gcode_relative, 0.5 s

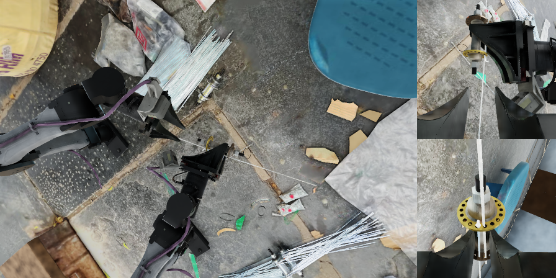R 408 -89 176, 71 49 -51, 40 31 86, 16. L 368 12 231, 26 -88 -40, -64 -47 61, 32. Camera 654 -82 758, -41 6 -91, 69 -64 -35

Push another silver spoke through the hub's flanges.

T1 G91 G1 X0.0 Y0.0 Z0.0 A0.0 B0.0 C0.0 S0.0
T2 G91 G1 X-34.5 Y47.6 Z-11.6 A2.6 B2.0 C-2.6 S32.8
